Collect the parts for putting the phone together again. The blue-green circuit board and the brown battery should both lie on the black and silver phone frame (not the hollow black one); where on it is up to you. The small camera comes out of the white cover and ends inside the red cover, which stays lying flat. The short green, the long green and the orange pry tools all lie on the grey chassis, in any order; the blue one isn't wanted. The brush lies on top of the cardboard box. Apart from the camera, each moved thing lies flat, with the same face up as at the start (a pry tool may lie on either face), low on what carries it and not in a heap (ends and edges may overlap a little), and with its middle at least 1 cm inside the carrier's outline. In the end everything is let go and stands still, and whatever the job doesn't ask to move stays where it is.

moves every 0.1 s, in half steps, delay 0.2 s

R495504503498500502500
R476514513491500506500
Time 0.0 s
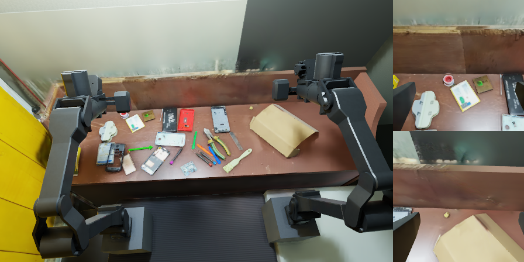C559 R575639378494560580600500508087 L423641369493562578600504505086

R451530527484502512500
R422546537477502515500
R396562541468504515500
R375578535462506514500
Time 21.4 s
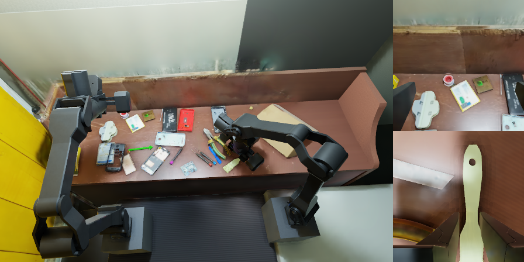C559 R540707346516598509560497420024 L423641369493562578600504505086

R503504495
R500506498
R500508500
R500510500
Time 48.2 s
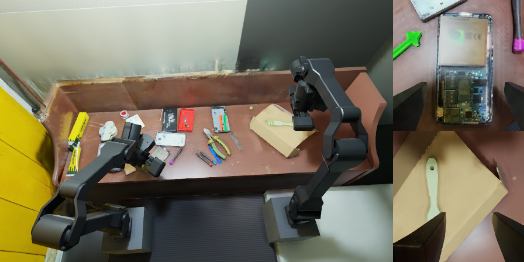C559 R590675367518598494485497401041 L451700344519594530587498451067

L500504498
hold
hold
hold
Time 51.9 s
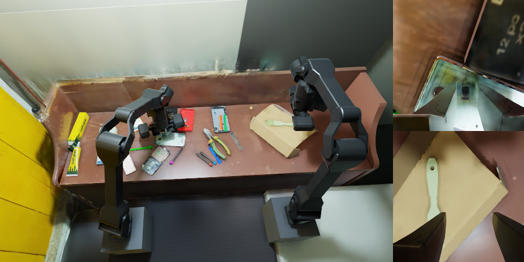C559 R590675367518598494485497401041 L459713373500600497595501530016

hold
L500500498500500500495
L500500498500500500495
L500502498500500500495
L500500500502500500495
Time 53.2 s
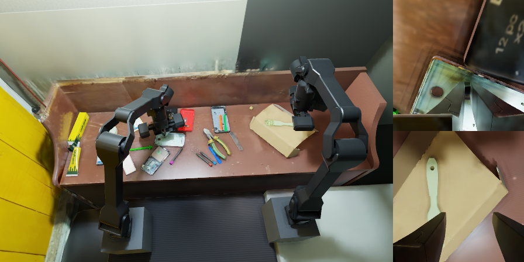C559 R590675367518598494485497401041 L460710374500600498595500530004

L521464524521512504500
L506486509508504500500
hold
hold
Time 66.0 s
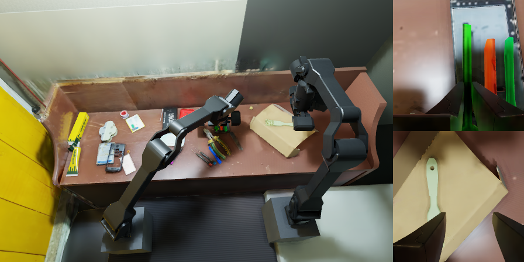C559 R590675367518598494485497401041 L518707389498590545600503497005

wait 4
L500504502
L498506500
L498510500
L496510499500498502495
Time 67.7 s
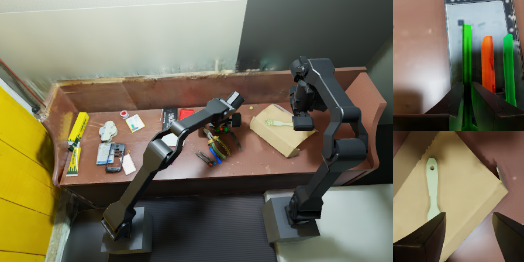C559 R590675367518598494485497401041 L518710389498589545600504498020

L488426484
L482418473
L466416454
L453412443
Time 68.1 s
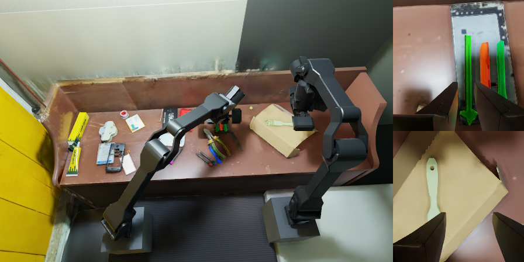C559 R590675367518598494485497401041 L516697387498589545600503498014

L469448460
L489484486
hold
hold
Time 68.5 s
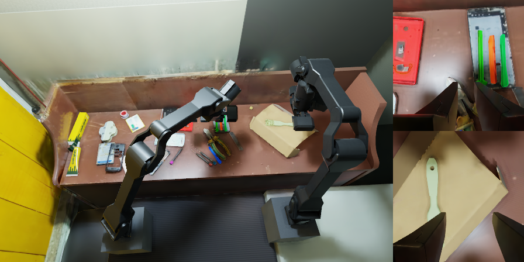C559 R590675367518598494485497401041 L510685380498589545600503498014

hold
hold
hold
hold
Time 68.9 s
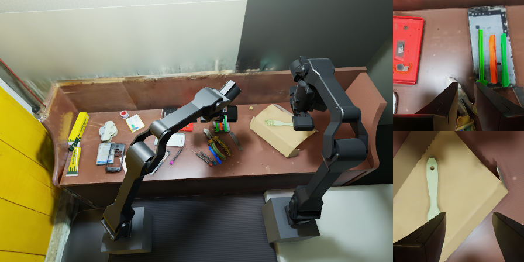C559 R590675367518598494485497401041 L510685380498589545600503498014

hold
hold
hold
hold
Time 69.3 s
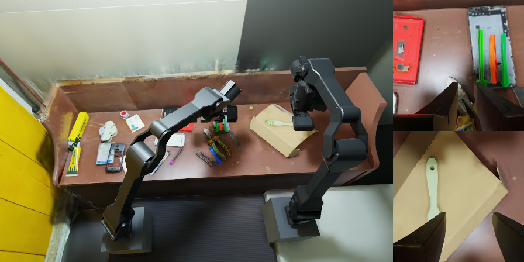C559 R590675367518598494485497401041 L510685380498589545600503498014

hold
hold
hold
hold
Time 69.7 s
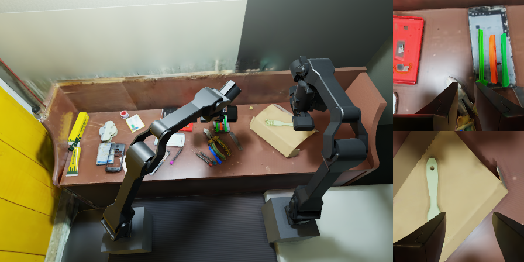C559 R590675367518598494485497401041 L510685380498589545600503498014

done
